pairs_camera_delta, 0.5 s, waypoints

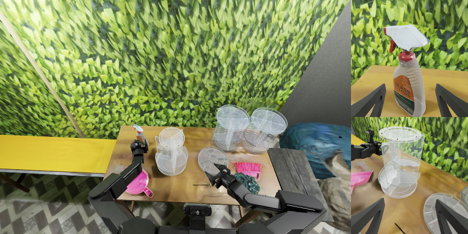R 196 287 933, -58 -36 73, 79 -50 37, 69. L -255 171 1225, -8 -67 73, 100 -6 5, 68. Camera 1170, -1 -68 -73

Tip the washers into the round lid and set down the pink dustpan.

R: position x=-125 y=+91 z=+59 rotation rx=-5.1 ry=-3.9 rz=-6.0 grip=+1 | L: position x=-70 y=+4 z=-78 rotation rx=-5.6 ry=+8.5 rz=+9.1 grip=+1
